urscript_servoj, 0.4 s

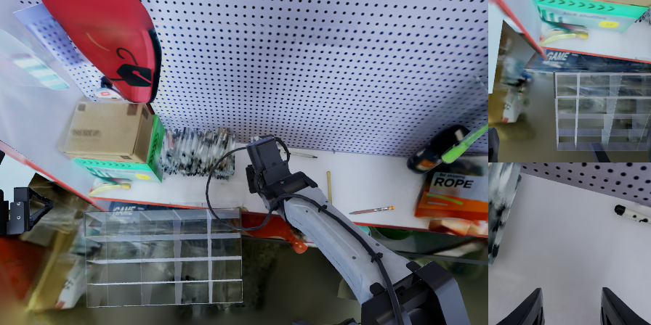R joints 22 96 64 -22 13 11, 411 -100 106, 61 2 -79, 11 -99 6, 41. L joints 34 84 103 -87 15 31, 266 358 297, 45 -1 -89, 0 -100 1, 98. Camera 108 -30 706, 48 -2 -88, -5 -100 0
servoj([0.3890, 1.6832, 1.1222, -0.3784, 0.2190, 0.1836]) # right
rq_move(148) # right
servoj([0.6005, 1.4628, 1.8040, -1.5249, 0.2665, 0.5425]) # left
rq_move(0) # left

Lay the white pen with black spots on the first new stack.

servoj([-0.0374, 1.6759, 0.9531, -0.0218, -0.3958, -0.5213]) # right
rq_move(171) # right
